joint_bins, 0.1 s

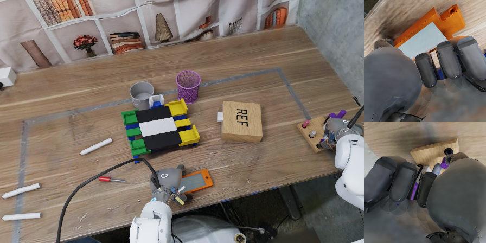R joints -91 -46 8 -130 -59 -56 43, 375 -494 48, 3 -4 -100, -57 82 -5, 10, tips -30 -160 223, -28 -177 225, -10 -145 131, 11 -149 125, 27 -153 115. L joints 75 27 37 -129 78 28 -35, 363 -10 10, 2 -34 -94, 100 6 0, 56, tips -35 133 238, -35 201 238, -4 146 139, 19 148 135, 33 153 123. Camera 48 86 875, 53 -15 -83, -27 -96 0

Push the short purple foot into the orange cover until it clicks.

126 122 134 120 126 124 139 0 128 128 128 128 128 128 128 128 128 128 128 128 128 128 128 128 128 128 128 128 128 128 36 128 128 128 128 128 128 128 128 128 128 128 128 128 128 128
